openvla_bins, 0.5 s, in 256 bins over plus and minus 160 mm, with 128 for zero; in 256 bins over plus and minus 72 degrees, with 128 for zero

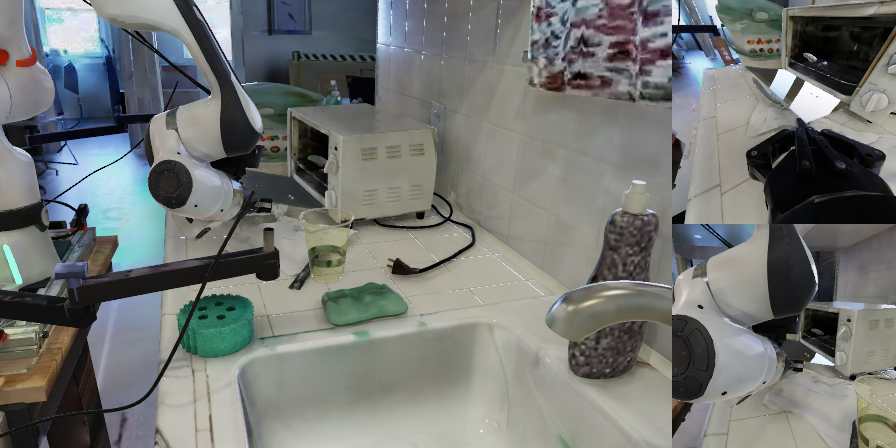R -167 -35 1135, 21 6 97, 97 9 -22, 0. Camera 429, 0 -93 -36

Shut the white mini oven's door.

128 128 128 128 128 128 0
